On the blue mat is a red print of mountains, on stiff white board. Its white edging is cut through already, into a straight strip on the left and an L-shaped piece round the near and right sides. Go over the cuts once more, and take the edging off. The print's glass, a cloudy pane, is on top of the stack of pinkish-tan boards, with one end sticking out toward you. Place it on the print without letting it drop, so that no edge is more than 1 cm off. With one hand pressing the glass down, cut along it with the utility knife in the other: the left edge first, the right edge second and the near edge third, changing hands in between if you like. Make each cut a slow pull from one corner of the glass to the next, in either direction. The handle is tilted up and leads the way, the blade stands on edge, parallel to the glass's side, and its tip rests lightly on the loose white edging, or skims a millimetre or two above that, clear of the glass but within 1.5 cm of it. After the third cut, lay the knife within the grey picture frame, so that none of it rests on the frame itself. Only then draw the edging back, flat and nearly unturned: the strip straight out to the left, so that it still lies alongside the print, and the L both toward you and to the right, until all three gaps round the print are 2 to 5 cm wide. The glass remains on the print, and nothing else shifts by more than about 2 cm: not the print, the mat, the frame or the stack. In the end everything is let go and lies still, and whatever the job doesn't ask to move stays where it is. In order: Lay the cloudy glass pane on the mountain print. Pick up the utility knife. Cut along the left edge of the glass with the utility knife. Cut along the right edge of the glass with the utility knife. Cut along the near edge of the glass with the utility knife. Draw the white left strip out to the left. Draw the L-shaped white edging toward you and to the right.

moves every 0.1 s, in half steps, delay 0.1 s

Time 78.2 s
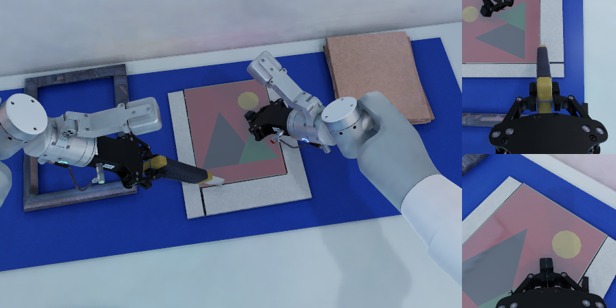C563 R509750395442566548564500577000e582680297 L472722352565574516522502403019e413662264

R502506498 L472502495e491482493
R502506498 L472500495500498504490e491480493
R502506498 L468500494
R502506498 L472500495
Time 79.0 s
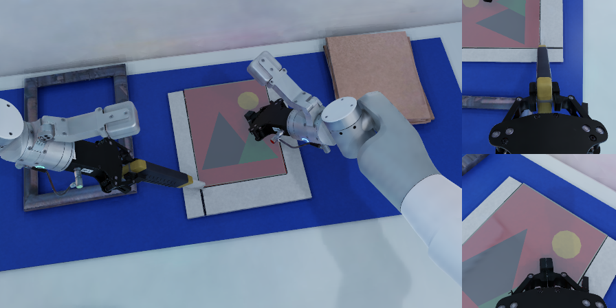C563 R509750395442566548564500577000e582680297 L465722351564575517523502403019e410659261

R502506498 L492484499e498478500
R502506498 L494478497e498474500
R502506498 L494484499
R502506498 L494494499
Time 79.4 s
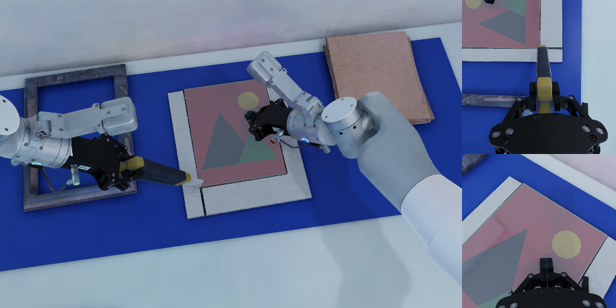C563 R509750395442566548564500577000e582680297 L464718350563576517524502403019e410656261

R502506498 L496502500
R502506498 L496502500
R502506498 L496502500
R502506498 L496502500
R502506498
R502506498
R502506498
R502506498
R504496496 L494492503504500504490
R504486496 L487486507509500507490
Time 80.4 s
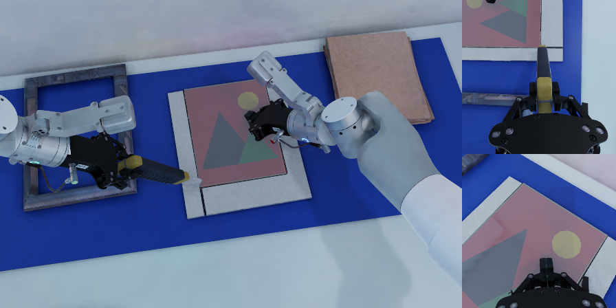C563 R509750395443567547564500577000e583680297 L463718350562576517524503403019e409655260

R509470493500502500500 L474482517523500513490
R511456493502504500500 L465486522530500518490
R518450486504510502514 L455490527538498523490
R523454477504514502507 L450494530545498525490
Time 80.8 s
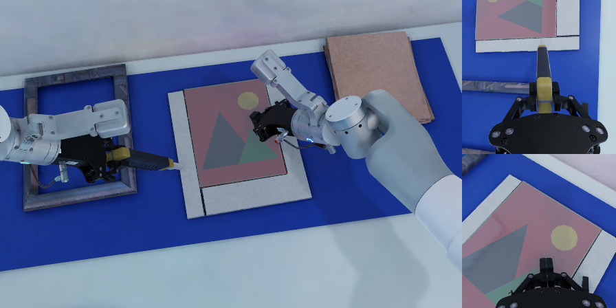C563 R512746393445568549566499575001e590680296 L457716355554578531523521405019e406654256

R533464462502520504512 L446502528545500527490
R537470456504526504507 L449506526545500527490
R544480447504530504517 L449520526545498527490
R547484439502532504513 L449530524543498527490
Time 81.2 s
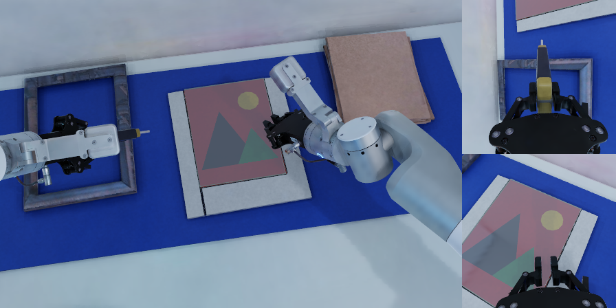C563 R520741385454567559578498563014e603685289 L445715362538572558517556419019e402654247

R552488438502534504519 L451546522541500527490
R552488438502536504513e530554431 L449552524543500527490
R549490441502534504518e520552434 L449556522541498525490
R545490445502532504512 L449556520539498525490
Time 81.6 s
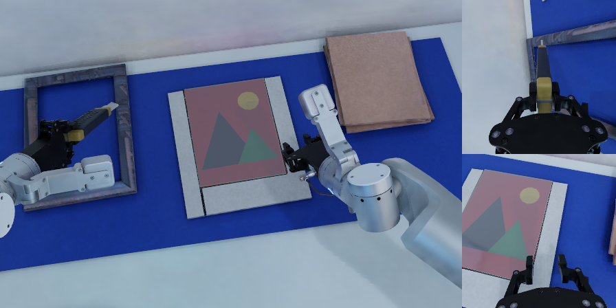C563 R532740373470566569591498541036e612694277 L434722369524555580504582443019e400658243

R537490458502526504511 L458550517532498522490
R526490467502520504506 L468544514524498517490
R516490486502510502500 L483524508513500510490
R504492498 L496512502
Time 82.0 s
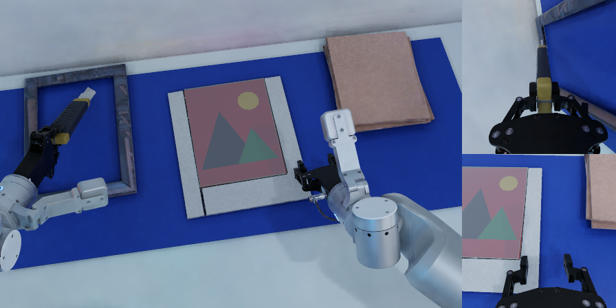C563 R538739365481565573597499526048e614700269 L426730373517539590492592461019e402663244

R501490506
R501490506 L504498502
R501490506
R501492506
R502494504
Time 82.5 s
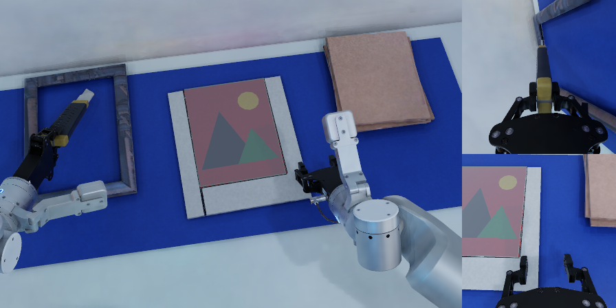C563 R539739365481565573597499525049e614700268 L426731373516539591491592462019e402664245

R502494504
R500496502
hold
hold
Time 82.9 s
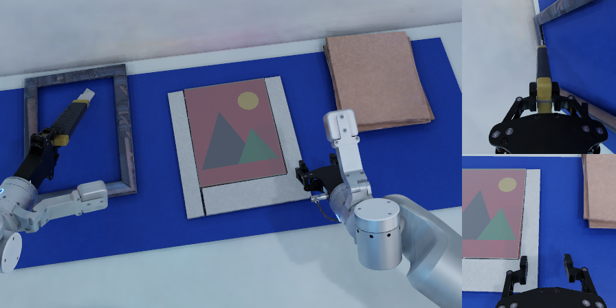C563 R539738365481565574597499525049e614700268 L426731373516539591491592462019e402664245

hold
L500508500502500498490
L500518502
L498530502502500498490
L498534502
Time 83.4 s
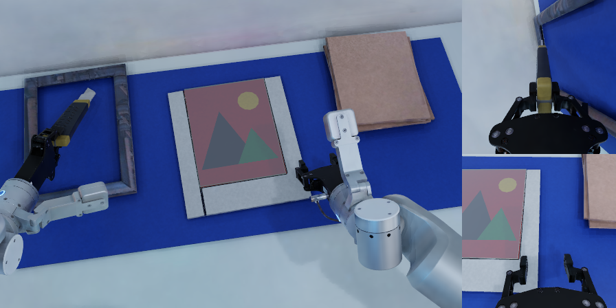C563 R539738365481565574597500525049e614700268 L426733373517537591492593464019e403665246

L498538500502498498490
L498536502
L498530500496500500490
L498522500494500499490
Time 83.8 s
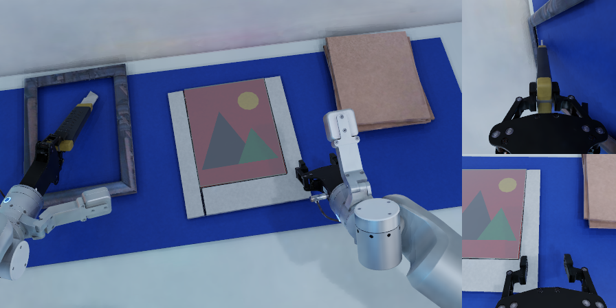C563 R539738365481565574597500525049e614700268 L426739374517535592493594465019e405668248

L498514500490500501514
L498514498486500502507
L498508498484500502513
L500504500484500502507
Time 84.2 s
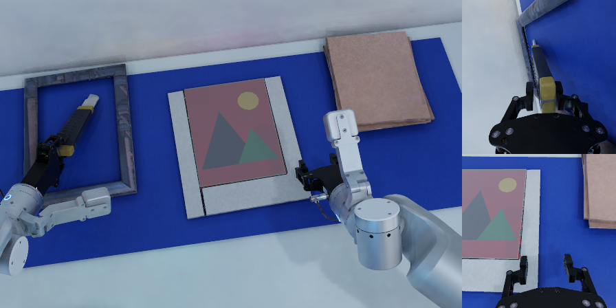C563 R539738365481565574597500525049e614700268 L426742374517542589492591458027e405668249

L500502500481500504512
L500504500479500504508
L504504504482500502510
L504504504482500502506
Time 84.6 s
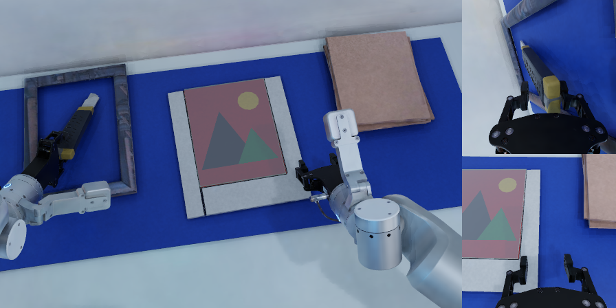C563 R539738365481565574597500525049e614700268 L426743374516556581490583445041e405665251

L500508502483500504508
L500508504483500504506
L500512502484500502508
L498508502486500502505
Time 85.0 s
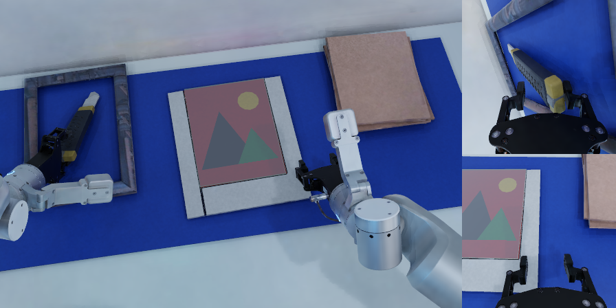C563 R539738365481565574597500525049e614700268 L426745374515565575488576436049e407664254

L496506496492498503500
L497504492496498502500
L498504484
L494502481
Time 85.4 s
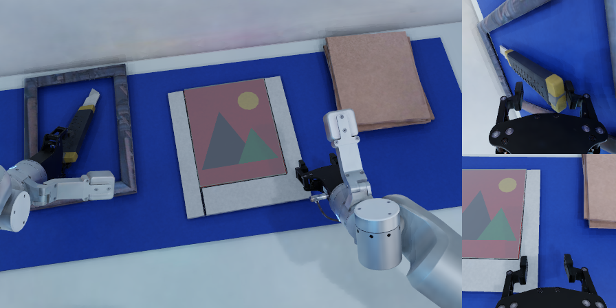C563 R539738365481565574597500525049e614700268 L426746373514569571488573433052e407663255

L494496481
L494490481
L494472481
L494460479
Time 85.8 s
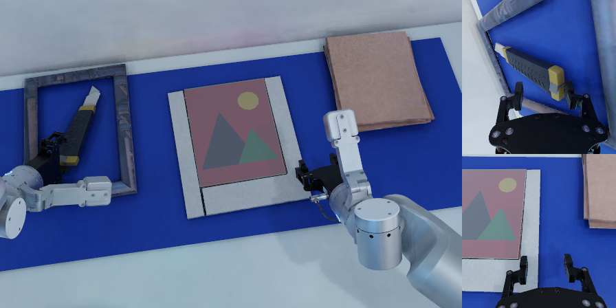C563 R539738365481565574597500525049e614700268 L425744370513569571488572432052e405662252

L496456483
L495458487
L497476494
L498490498
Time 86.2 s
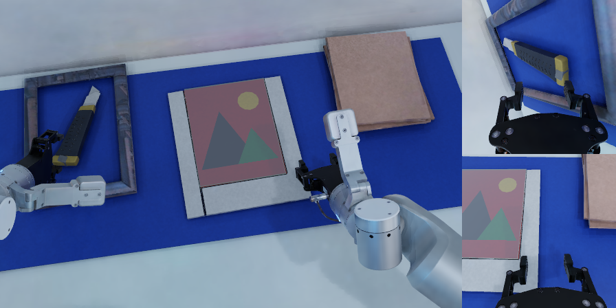C563 R539738365481565574597500525049e614700268 L425737367514569571488572432052e403659248

hold
hold
L496500498
L496500498
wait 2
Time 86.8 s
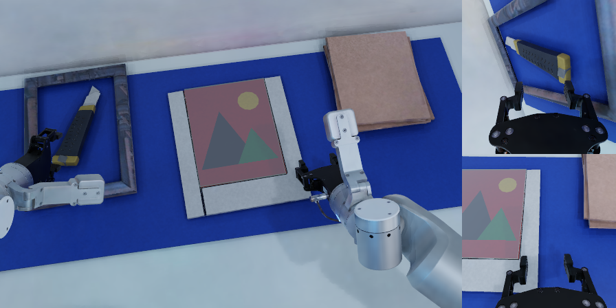C563 R539738365481565574597500525049e614700268 L424737367513569571488572432052e402658247

hold
L515502492499490492500
L530504485500482484500
R497498510 L551506476499474476500
R494498517 L558508471500466470500
R493496523 L570508468500464468500
